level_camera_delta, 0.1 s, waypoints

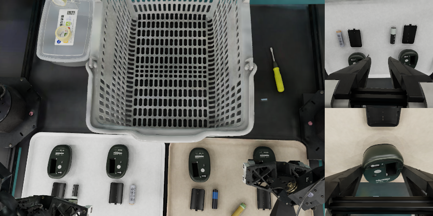R 251 766 34, 1 95 30, -100 0 3, 57. L -224 627 -64, 0 100 -1, -100 1 9, 25. Camera 797, -3 97 24, 100 3 0

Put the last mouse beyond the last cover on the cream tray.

R501500500500500500504 L500500500500500500501
